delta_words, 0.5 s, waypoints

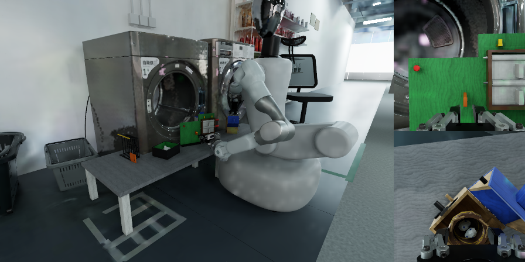R 302 438 1680, -7 100 2, -75 -4 -67, 61. L 23 433 1333, -44 -1 90, 90 0 44, 20. Camera 758, 0 29 96, 100 -1 0

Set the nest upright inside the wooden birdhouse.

R left 2 down 15 near 1 tipaway 0 close 3 L right 0 close 1
